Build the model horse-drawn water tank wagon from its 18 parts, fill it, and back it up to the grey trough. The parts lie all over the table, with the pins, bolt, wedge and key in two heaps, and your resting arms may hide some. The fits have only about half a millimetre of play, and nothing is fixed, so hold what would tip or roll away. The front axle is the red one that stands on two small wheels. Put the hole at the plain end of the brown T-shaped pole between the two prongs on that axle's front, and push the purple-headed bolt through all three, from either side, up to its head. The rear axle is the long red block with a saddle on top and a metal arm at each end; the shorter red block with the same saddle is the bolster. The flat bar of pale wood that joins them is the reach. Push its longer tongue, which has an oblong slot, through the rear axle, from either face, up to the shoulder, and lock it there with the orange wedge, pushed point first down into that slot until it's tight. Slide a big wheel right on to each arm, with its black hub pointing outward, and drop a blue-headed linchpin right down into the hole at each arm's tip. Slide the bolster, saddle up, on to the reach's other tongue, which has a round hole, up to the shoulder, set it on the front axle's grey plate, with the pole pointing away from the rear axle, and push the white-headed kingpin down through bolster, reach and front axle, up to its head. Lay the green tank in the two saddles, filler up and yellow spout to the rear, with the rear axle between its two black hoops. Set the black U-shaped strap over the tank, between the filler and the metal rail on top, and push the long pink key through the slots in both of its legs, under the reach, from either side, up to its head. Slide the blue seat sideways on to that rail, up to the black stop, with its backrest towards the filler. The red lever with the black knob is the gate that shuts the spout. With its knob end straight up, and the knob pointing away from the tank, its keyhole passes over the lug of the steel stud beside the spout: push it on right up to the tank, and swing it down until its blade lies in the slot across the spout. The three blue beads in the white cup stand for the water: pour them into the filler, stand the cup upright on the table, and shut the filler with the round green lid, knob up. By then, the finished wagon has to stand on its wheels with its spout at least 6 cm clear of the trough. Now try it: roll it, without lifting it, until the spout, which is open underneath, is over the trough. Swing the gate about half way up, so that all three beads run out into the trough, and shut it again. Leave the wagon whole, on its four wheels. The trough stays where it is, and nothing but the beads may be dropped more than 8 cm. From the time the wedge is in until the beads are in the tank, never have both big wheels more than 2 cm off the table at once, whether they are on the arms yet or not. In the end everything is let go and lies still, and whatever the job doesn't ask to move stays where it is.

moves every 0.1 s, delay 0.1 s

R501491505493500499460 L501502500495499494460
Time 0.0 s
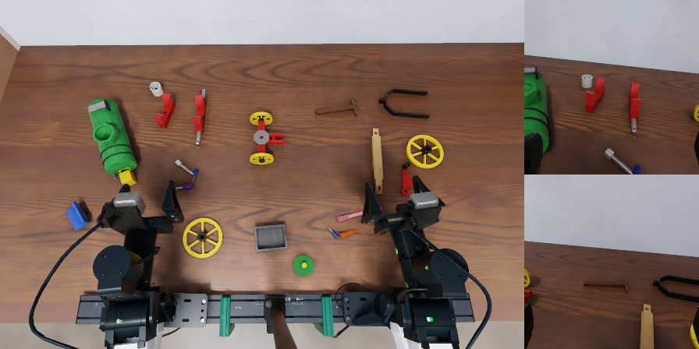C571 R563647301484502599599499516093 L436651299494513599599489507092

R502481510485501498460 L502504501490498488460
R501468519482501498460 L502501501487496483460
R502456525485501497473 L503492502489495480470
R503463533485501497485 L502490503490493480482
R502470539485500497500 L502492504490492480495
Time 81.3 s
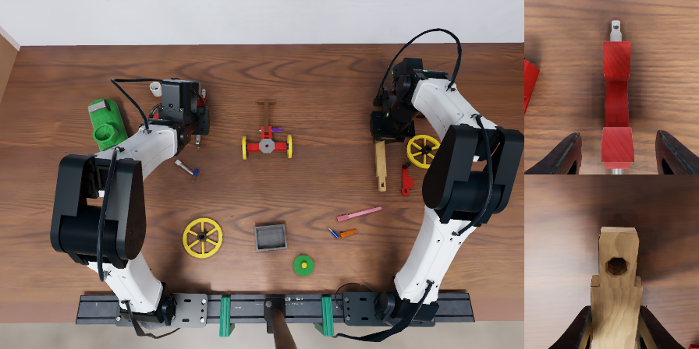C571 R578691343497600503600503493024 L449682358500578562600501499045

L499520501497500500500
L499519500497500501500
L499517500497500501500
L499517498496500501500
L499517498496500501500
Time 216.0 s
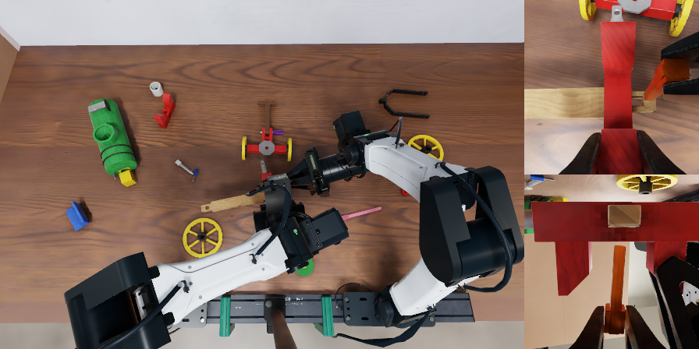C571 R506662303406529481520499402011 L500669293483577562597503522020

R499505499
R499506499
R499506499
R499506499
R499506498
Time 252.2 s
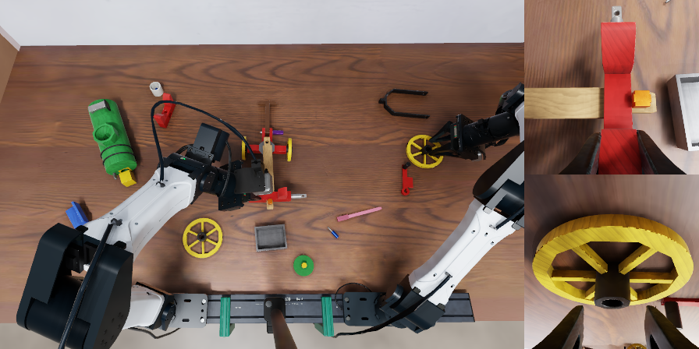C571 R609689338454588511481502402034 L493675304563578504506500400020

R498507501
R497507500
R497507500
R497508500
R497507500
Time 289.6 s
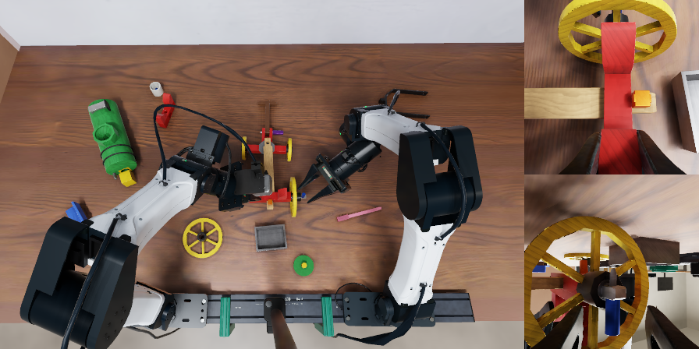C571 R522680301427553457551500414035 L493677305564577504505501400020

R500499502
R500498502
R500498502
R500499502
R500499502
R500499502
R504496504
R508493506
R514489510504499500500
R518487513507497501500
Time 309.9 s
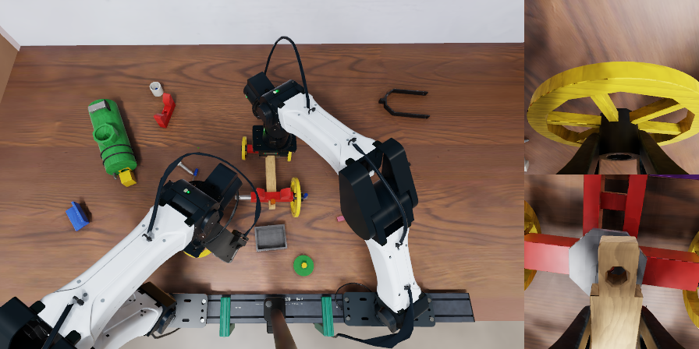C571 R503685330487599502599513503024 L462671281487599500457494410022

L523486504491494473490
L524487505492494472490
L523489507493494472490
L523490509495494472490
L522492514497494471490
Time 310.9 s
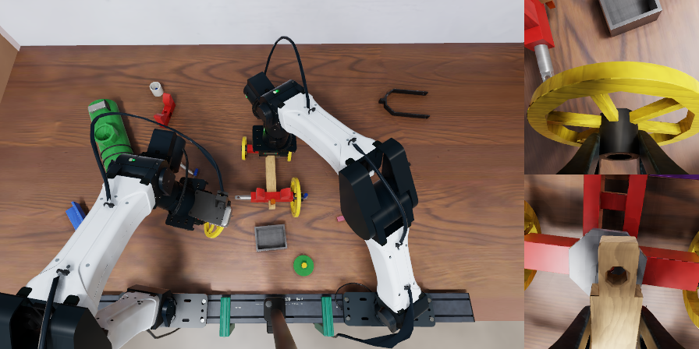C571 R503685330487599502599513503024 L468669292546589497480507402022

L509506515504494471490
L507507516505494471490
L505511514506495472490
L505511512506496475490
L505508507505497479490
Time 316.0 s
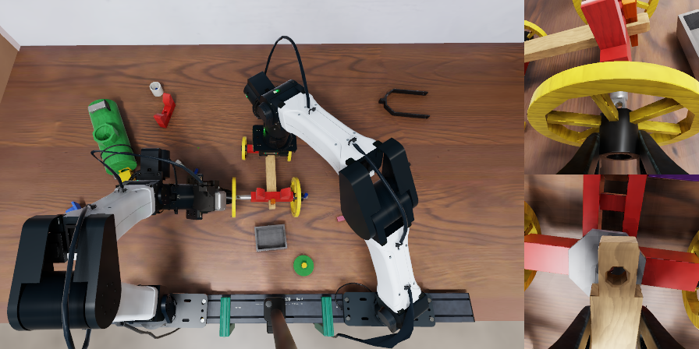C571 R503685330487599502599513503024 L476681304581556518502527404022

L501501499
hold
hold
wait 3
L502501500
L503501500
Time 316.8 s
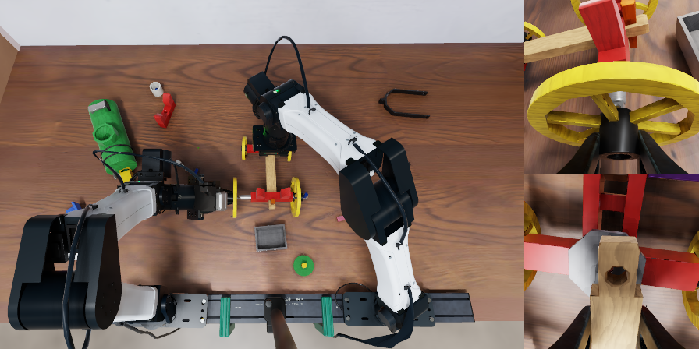C571 R503685330487599502599513503024 L476681304581556517502527404022

L504501500500500500490
L504501500
L504501500
L504502500
L504502500499499500490
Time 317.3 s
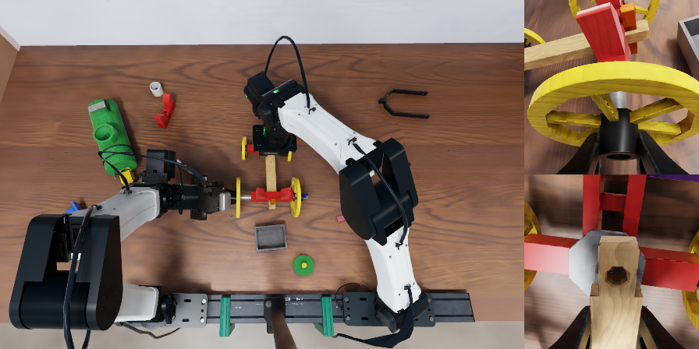C571 R503685330487599502599513503024 L479681304581555517502528404022

L505502500
L506502500
L507502500
L508502500
L508502500
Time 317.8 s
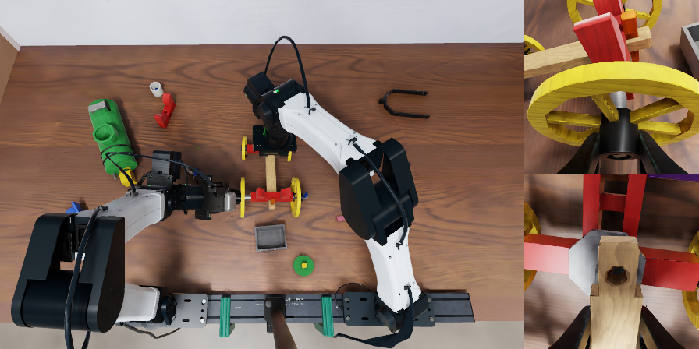C571 R503685330487599502599513503024 L482682305582555518502528404022

L505502500
L504502500
L505502500
L505502500
L504502500
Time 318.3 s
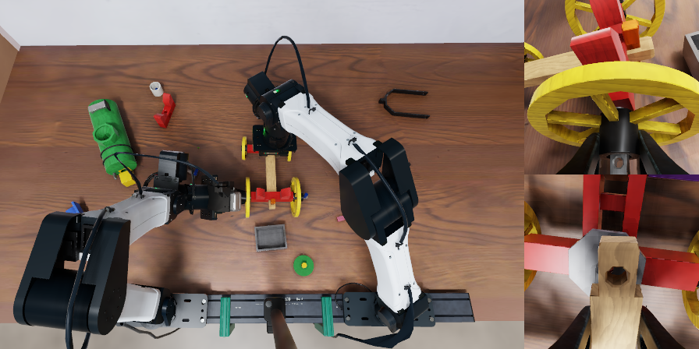C571 R503685330487599502599513503024 L484682305582555518502528404022

L503502500
L502501500
hold
hold
hold
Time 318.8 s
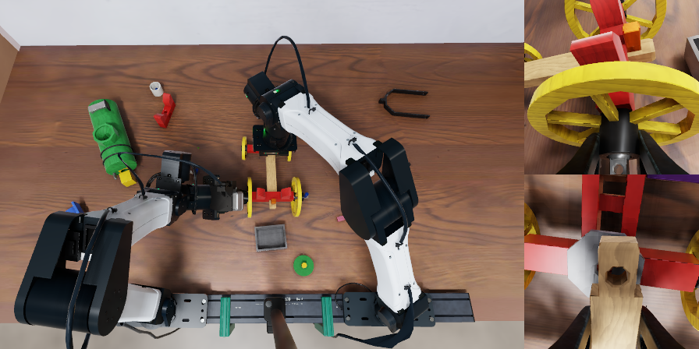C571 R503685330488599502599512503024 L485682305581555518503527404022

hold
L501500500500500500531
L501500500500500500531
L500500501500500500520
hold
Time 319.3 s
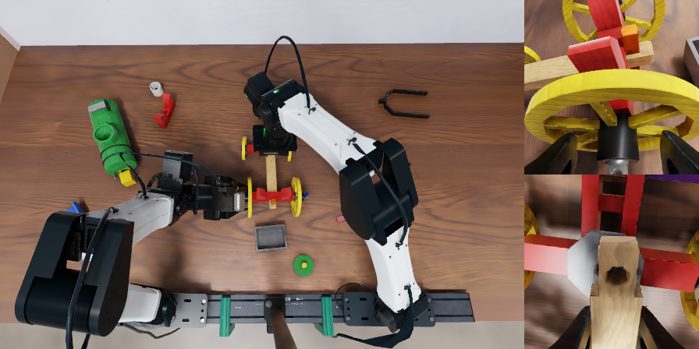C571 R503685330488599502599512503024 L486682304581556517502527404051

hold
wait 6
L494497500
L488494499
L482487500501499500500
L479479505504499499500
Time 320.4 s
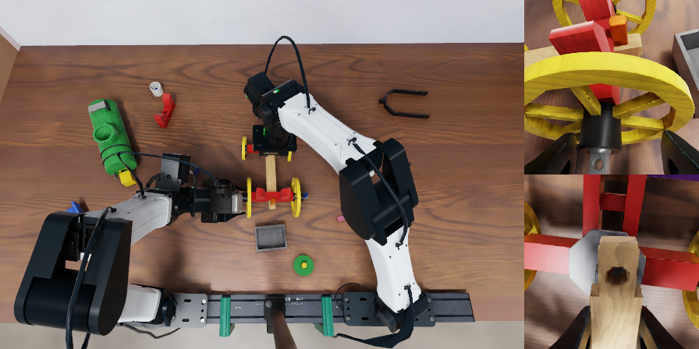C571 R503685330487599502599513503024 L482684301580558514503519402051

L481474510504497499500
L484475513501495499500
R497503500501500495490 L490480514496493501500
R493507500501500491490 L493484515491490501500
R494507502501500492490 L494488516487487502500
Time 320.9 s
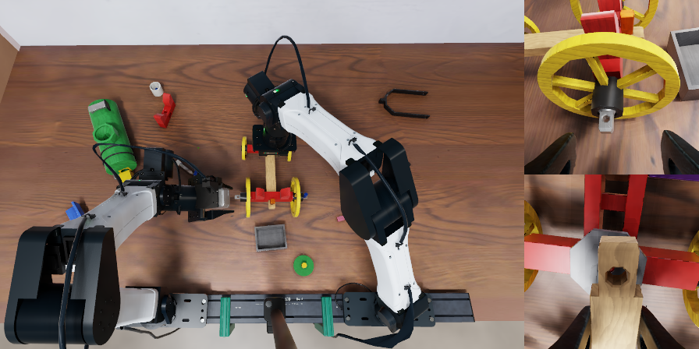C571 R502683330488599503599512503024 L477679302579560514509511401051

R497513500500500493490 L493491516485484503500
R504515499499500494490 L491494515483482504500
R505513501499500495490 L491495514481482505500
R504512500499500495490 L491496514481481505500
R504512500499500496490 L491497515482481505500
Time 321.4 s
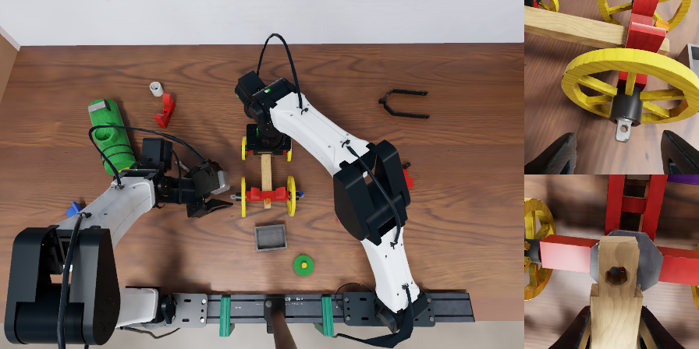C571 R500683330491599503600509503024 L474678306574566514528490405051

R503511500499500496490 L491499513481480505500
R501506500 L491500513481480504500
R500503500 L491500513481480504500
L491500512481480505500
L490499512482479505500
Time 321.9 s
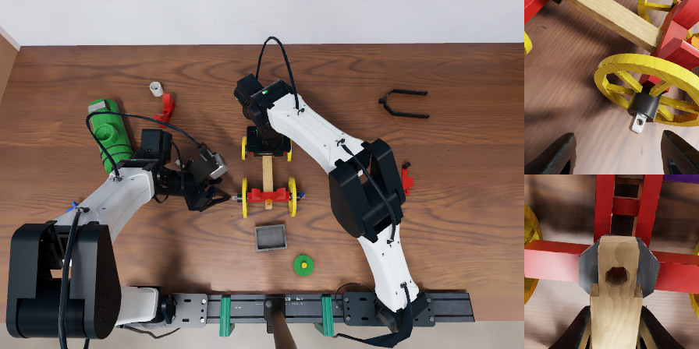C571 R501686330494600503600506503024 L471679308567573513549469419052

L490499513482479505500
L490500512482479505500
L490500512483479506500
L490500512483478506500
L490500512484478506500
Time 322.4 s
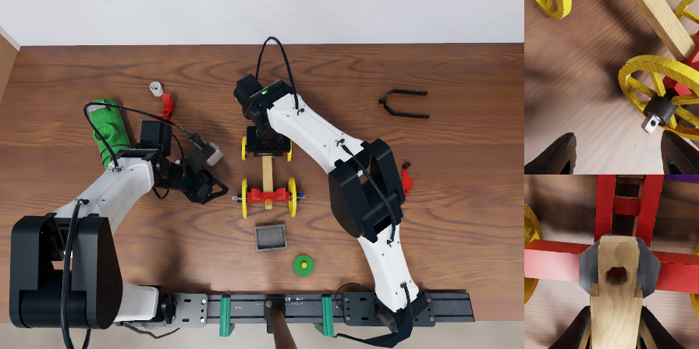C571 R501686330494600503600506503024 L468679310560579511569456442052

L490500512484478506500
L489500511484478506500
L489500512485477506500
L489500511485477506500
L489501511485477507500
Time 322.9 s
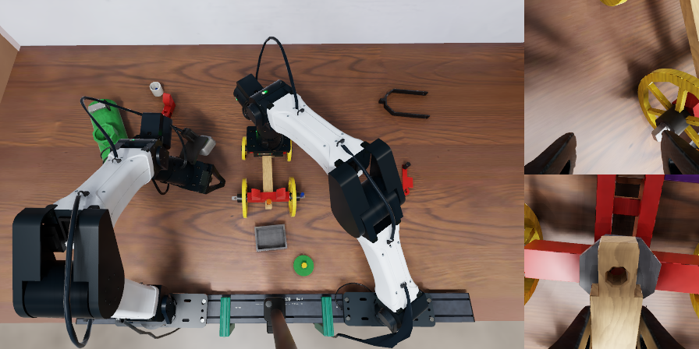C571 R501686330494600503600506503024 L465680311553584509582451472052

L489501511485476507500
L488501511486476507500
L489500510487476507500
L489500510487476508500
L488500510487476508500
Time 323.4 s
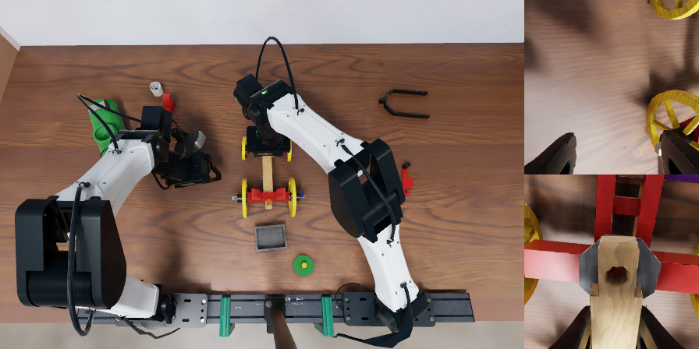C571 R501686330494600503600506503024 L461680312546589506589454506052

L488501510487476508500
L489501510488476508500
L489501510489476508500
L488501509489475509500
L488501508489475509500
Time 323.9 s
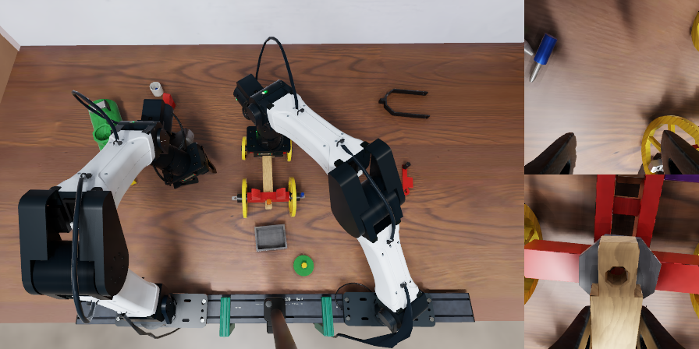C571 R501686330494600502600506503024 L458681314538592503585464538052

L488501509489475509500
L488501509490475509500
L488501509491475510500
L488501508491475510500
L488501508491474510500
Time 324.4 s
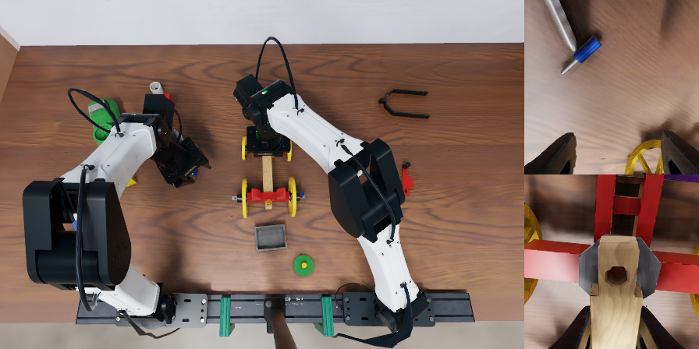C571 R501686330494600502600506503024 L456681315530595500572478566052

L487501508492474510500
L487501508492474511500
L487501508493475511500
L487501508493475511500
L489501506495481509500
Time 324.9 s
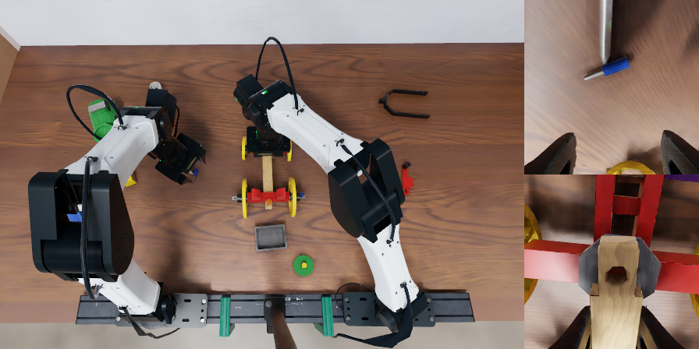C571 R501686330494600502600506503024 L453682316522597496550492586052

L489501506496481509500
L489501506496481510500
L491500506497485508500
L492500505498488507500
L492500505498490507500
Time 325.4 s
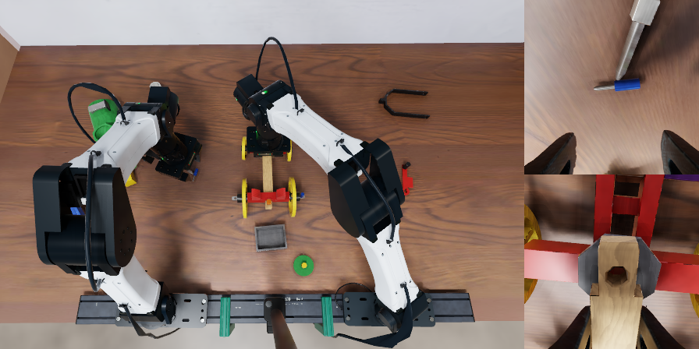C571 R501686330494600502600506503024 L452683317518598495534499594052

L493500504499493506500
L495499504500495505500
L496498504500497504500
L496498503500499504500
L496498504501499504500
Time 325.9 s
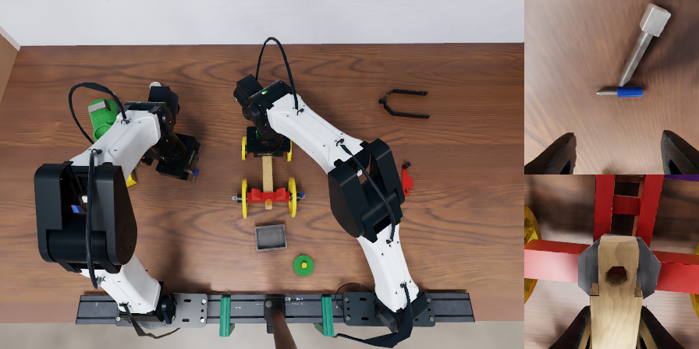C571 R501686330494600502600506503024 L451683317516599494527501596052

L496498504501499504500
L497499503500500503500
L498499502
hold
hold
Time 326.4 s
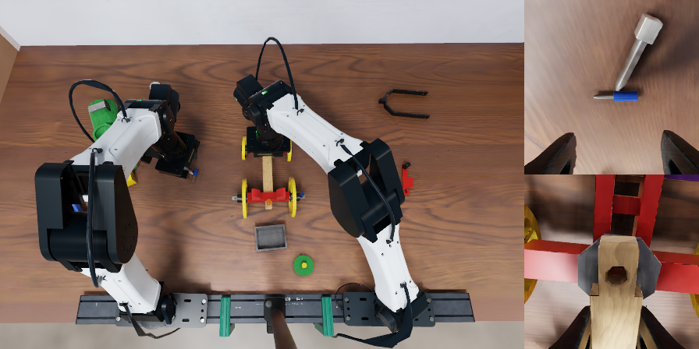C571 R501686330494600502600506503024 L450683318513599495527502596052

hold
hold
L501509499500499500510
L502517499500499500510
L502519497499499500505
L501521491
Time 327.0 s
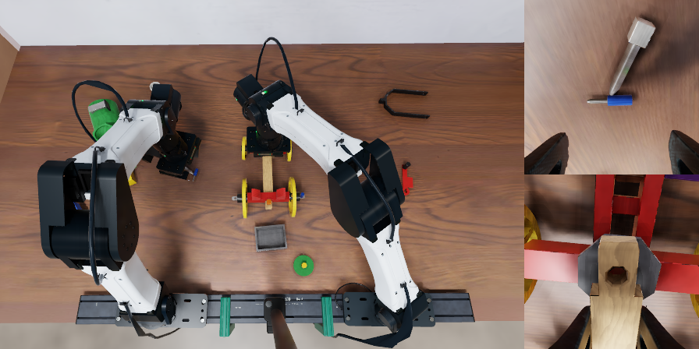C571 R501686330494600502600506503024 L451685320512599496526501596061

L500521490
L500519491
L500515491
L500513491
L501514492
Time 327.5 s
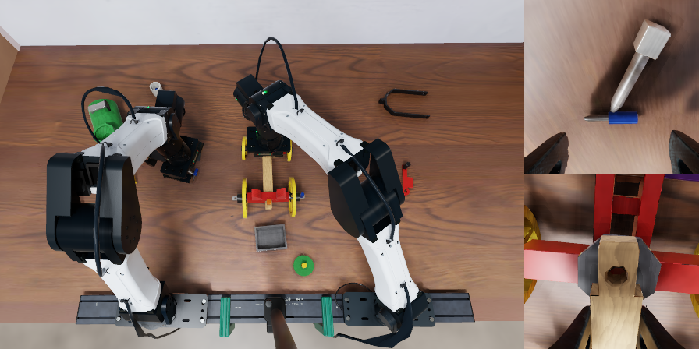C571 R501686330494600502600506503024 L451690319512599495526501597061

L501514492
L500514491
L500513492
L500511492
L500510492
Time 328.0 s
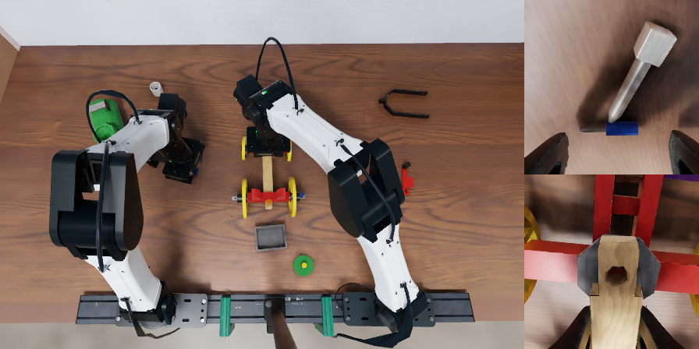C571 R501686330494600502600506503024 L451693319512599495526501597061

L499508492
L499508492
L499507492
L499507492
L500505493
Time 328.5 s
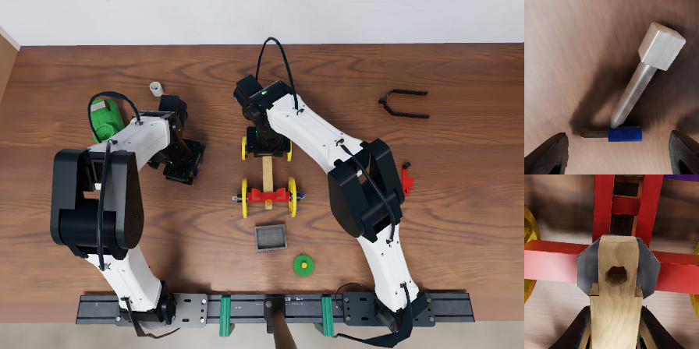C571 R501686330494600502600506503024 L451694318512599494526502597061

L500503496
hold
hold
hold
hold
L500499500500499499460
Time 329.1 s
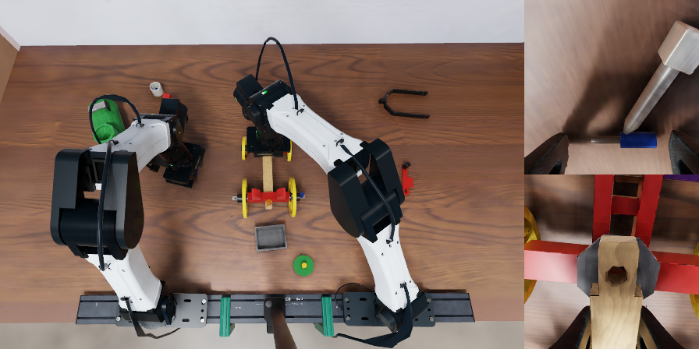C571 R501686330494600502600506503023 L451695317512599494526503597061

L500499501500499499460
L500499501500500500481
L500499501501500500487
L500499501501500500487
L500499500500500500487
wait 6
L498490500500501500490
L496481500500503500490
L494477501502509501490
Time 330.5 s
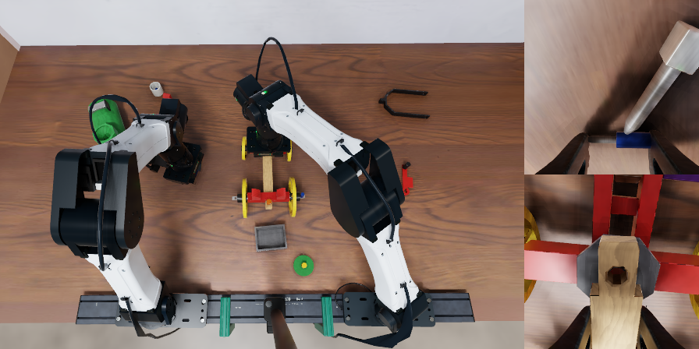C571 R501686330494600502600506503024 L451695315512599490526507596036

L492472509506515501490
L488473512508521501490
L484476511508524501490
L481481508507526501490
L481483507507528501490
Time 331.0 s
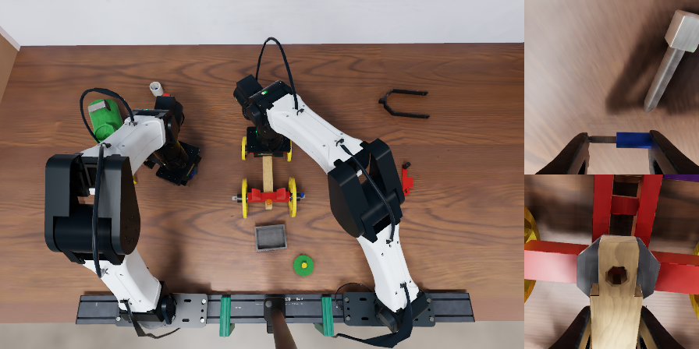C571 R501686330494600502600506503024 L448690313510599488546506589036

L481484508507529501490
L481484507507529502490
L482485507506529502490
L482486506506529502490
L481488506506529501490
